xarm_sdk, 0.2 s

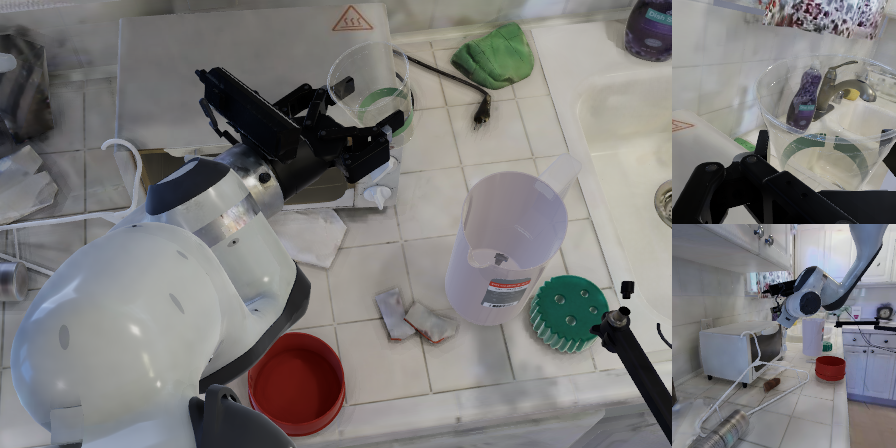R 693 -184 280, 56 -83 -8, -80 -56 23, 80. Camera 129 -67 1076, 46 -6 -89, -12 -99 0
arm.set_servo_cartesian([692.9, -183.8, 279.6, 109.5, -76.0, 15.1])
arm.set_gripper_position(778)

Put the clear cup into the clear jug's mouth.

arm.set_servo_cartesian([664.0, -219.7, 284.2, 103.0, -75.8, 26.0])
arm.set_gripper_position(779)
